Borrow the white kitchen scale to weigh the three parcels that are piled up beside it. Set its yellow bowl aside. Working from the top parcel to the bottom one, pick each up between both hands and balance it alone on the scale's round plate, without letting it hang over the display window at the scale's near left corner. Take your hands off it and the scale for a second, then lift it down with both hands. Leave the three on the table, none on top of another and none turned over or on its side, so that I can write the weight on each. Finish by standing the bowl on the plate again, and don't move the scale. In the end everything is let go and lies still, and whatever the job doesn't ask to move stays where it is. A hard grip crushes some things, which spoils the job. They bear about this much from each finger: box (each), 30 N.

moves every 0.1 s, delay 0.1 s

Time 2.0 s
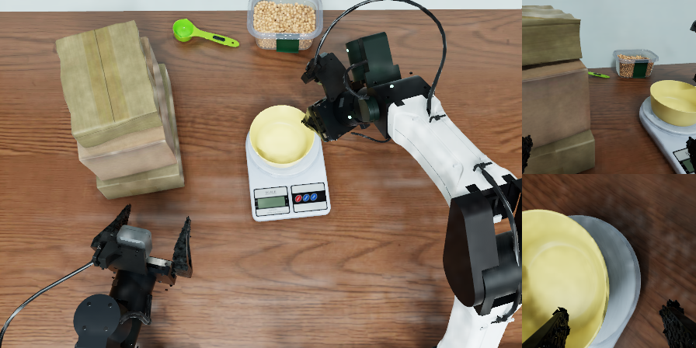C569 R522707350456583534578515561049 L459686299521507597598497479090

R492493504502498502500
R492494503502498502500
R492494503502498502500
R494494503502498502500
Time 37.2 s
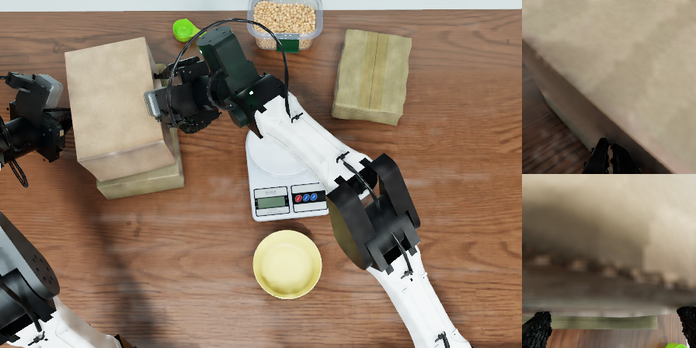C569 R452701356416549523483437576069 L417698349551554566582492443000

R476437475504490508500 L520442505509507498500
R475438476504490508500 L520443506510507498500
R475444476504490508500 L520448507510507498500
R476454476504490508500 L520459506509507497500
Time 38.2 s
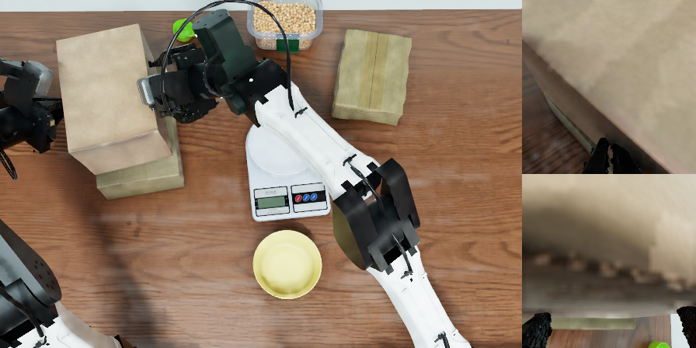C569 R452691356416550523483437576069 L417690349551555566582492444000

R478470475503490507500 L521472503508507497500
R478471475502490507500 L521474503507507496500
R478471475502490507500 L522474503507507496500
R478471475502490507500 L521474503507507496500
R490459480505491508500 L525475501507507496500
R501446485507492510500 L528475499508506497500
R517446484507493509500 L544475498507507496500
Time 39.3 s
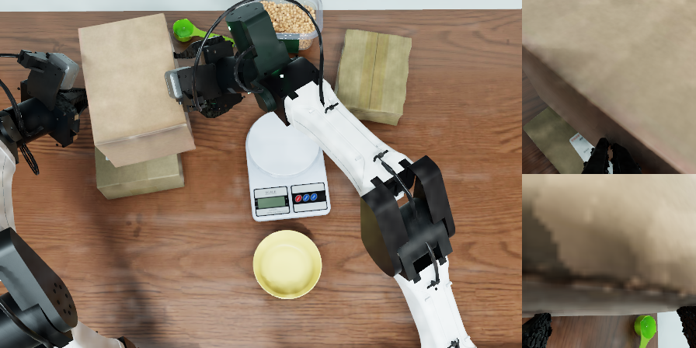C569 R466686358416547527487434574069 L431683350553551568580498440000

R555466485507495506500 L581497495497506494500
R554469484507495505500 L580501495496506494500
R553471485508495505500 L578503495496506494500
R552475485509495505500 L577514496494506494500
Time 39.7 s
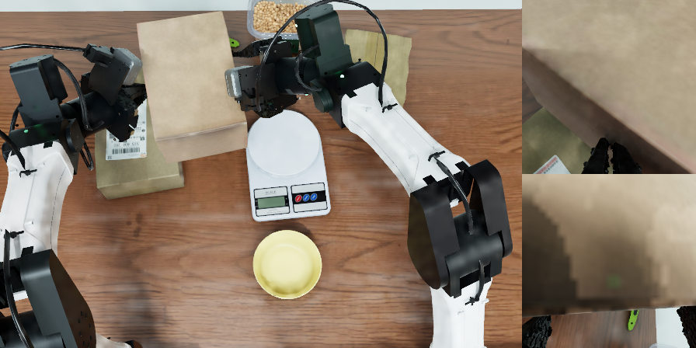C569 R489687358419549532490434575069 L455683352557550566576498435000

R551478485509495505500 L576523496492506495500
R548484486509496505500 L573531495491506495500
R544489487509497504500 L570539496491506496500
R533498486508497504500 L558546494490506497500
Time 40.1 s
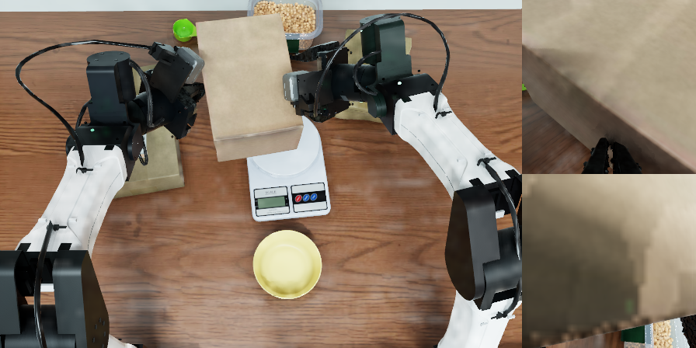C569 R512691359422549539494432573069 L477687354561549563573497432000

R523503487508497503500 L548548492491506498500
R509510485505495504500 L534544490493506498500
R500516485502495504500 L525540488494506498500
R493513485500494504500 L518533485494505498500
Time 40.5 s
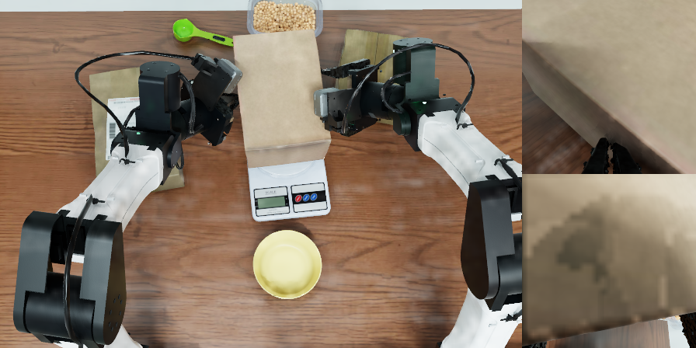C569 R524701358426550545496430572069 L489699355562551559572494431000

R491513485498494504500 L516527484495505498500
R490507487499494504500 L516518484496506498500
R490502488500494504500 L516512486497506498500
R490498490500494505500 L516508488498506497500
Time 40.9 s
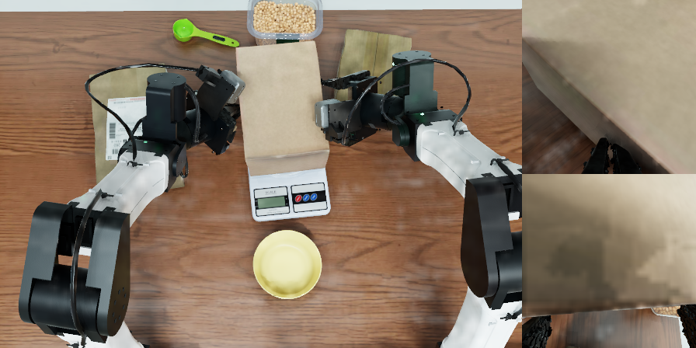C569 R525706356426551545496431572069 L489704353561553559572493431000

R490496491500494505500 L515507489498506497500
R489495491500494505500 L515506489498506497500
R490495491500494505500 L515506489498506497500
R490495491500494504500 L515506489498507498500
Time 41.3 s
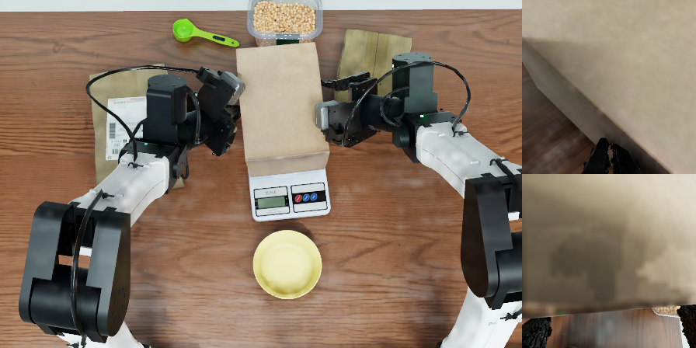C569 R525706356426550545496430572069 L489705353561553559573493432000

R489495491500494504500 L515506489498507498500
R489495491500494505500 L515506489498507498500
R489495491500494505500 L515506489498507498500
R490496491499494504500 L512503492499505498500
R491496491498495503500 L510499494500504499500
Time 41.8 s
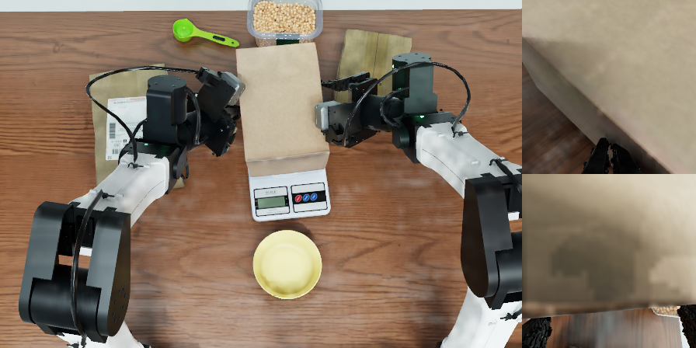C569 R525706356426550545496430572069 L489705353561553559573493432000

R496497495499498502500 L502500497499501501500
R502497500500500500500 L494500501500498502500
R509499503499502500500 L487501504500496502500
R515501506499504499500 L480501507500495502500
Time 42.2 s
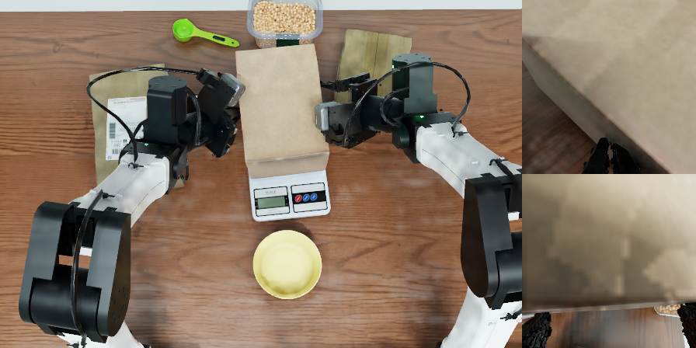C569 R525707355426551544496431572069 L489706352561554559573492432000

R519501507499505500500 L476501508500494502500
R522500509499505500500 L475500509501493502500
R520500508499505500500 L478499509502494502500
R518500507500504500500 L482499508502495502500
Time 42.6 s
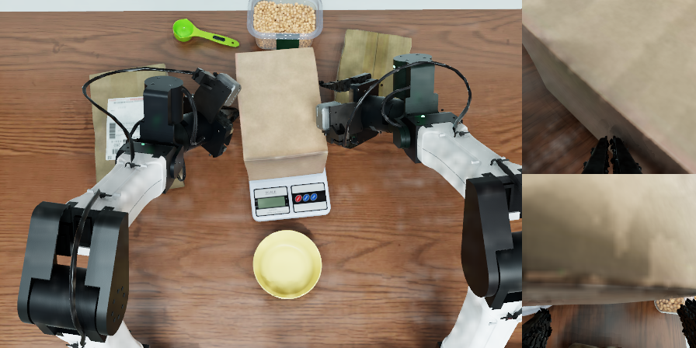C569 R526707356427551545497432573069 L487706352559555559574491434000

R514500506500503500500 L484499507502496502500
R513500505500503500500 L485499507502496502500
R513500506500503500500 L485499507502496502500
R512500505500503500500 L485499507502496502500
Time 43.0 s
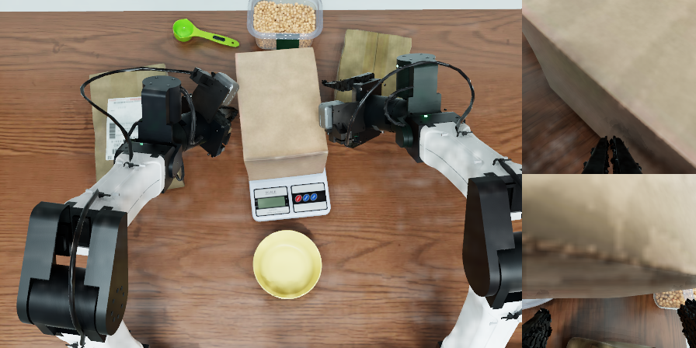C569 R527707356427551546497432573069 L486706353559555559575491434000

R510500505 L487499506501497502500
R506500503 L492500504501498502500
R502500502 L496499503
L498499502
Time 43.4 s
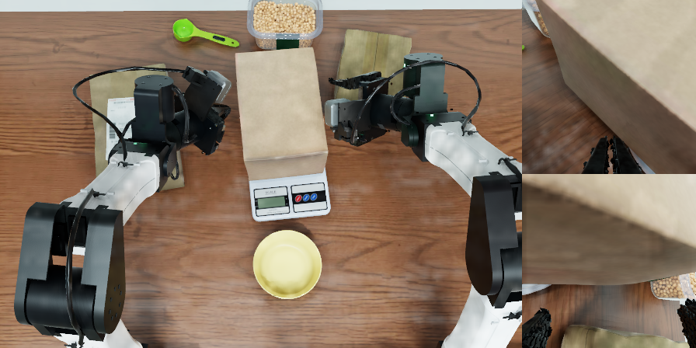C569 R530707357428551547499432573069 L483706354557555561576492436000

hold
hold
hold
hold
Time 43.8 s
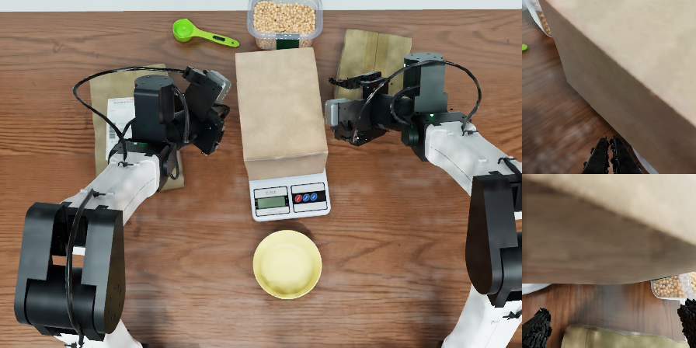C569 R530707357428551547499432573069 L483706354556555562577493436000

L500498501
L500498501
L500498501
L500498501
L500498501
L501498501
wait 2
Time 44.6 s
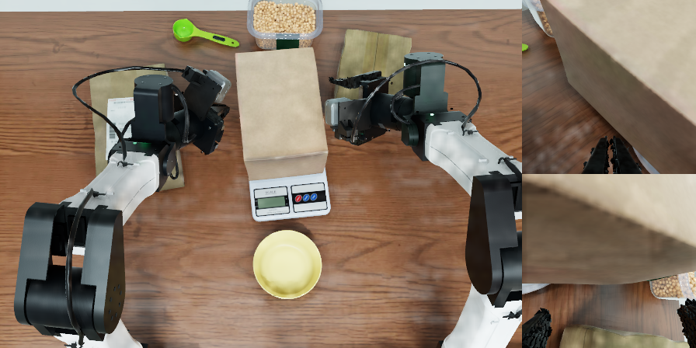C569 R530707357428551547499432573069 L482706354556555562577493436000

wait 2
R495500498500499500500 L504500499
R490500496500498500500 L508499498500502500500
R481500493500496500500 L515500495500503500500
R475500490500494500500 L520499493500505499500
R470498487500492501500 L525498491500507498500
R470497486500491502500 L526497490500508497500
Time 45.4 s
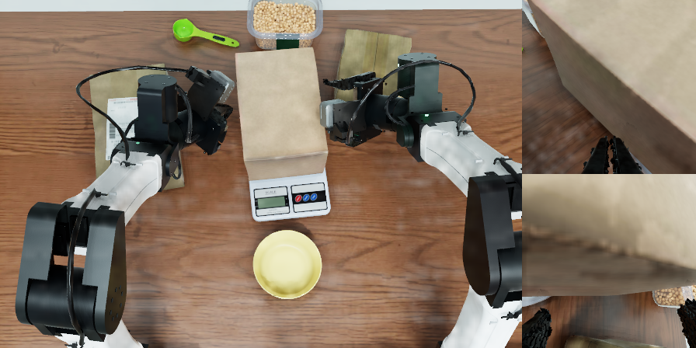C569 R526707356427551545497432573069 L485706354557555561576494435000

R474493487500491503500 L526493490501509496500
R473490486500490504500 L528490489501510495500
R472479486502489505500 L530479489502511494500
R471468486504489506500 L531469489504512493500
